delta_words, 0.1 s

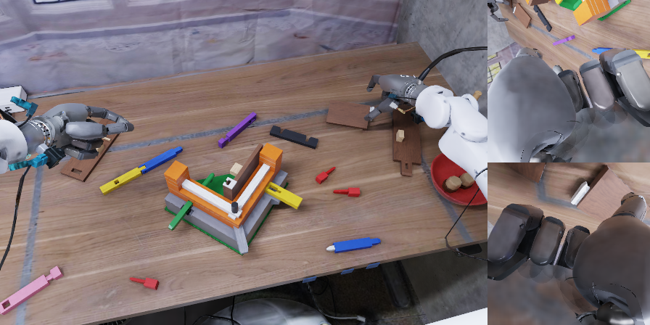R 357 797 736, -18 96 20, -23 15 -96, 82, tips -42 -112 249, -41 -212 250, -8 -135 151, 11 -139 143, 32 -146 135. L -226 578 480, 86 46 21, -48 59 66, 26, tips -21 149 240, -20 182 239, 0 141 147, 18 144 139, 35 150 128. Camera 883, 0 83 56, 100 0 0

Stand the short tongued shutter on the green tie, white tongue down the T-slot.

R left 4 down 35 away 3 tipnear 1 open 3t500500500i500501500m500500500 L right 0 open 3t500500500i500500500r500500500
